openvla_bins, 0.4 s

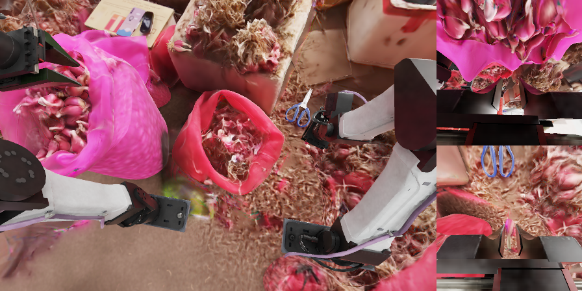R 326 -23 714, 18 -9 98, 87 47 -12, 24. L -308 -149 413, 11 11 99, -15 -98 13, 40. Camera 871, -8 -27 -96

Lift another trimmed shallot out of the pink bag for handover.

131 140 163 127 131 128 0 100 124 134 124 122 118 116
